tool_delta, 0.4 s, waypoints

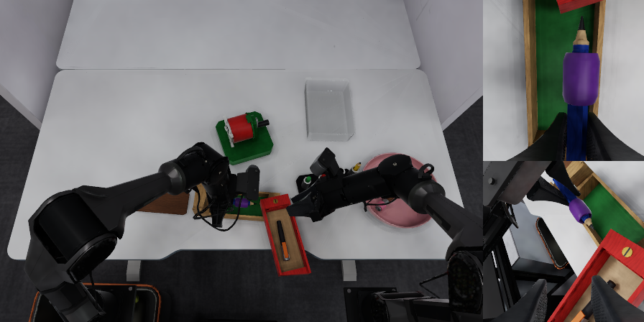R 118 717 212, -78 62 -8, 42 62 66, 33. L -38 791 248, 11 99 -1, -8 0 -100, 13. Camera 876, 0 91 41, 100 0 0

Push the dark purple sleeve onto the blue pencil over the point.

R499500500500500500499 L500500509500501500487
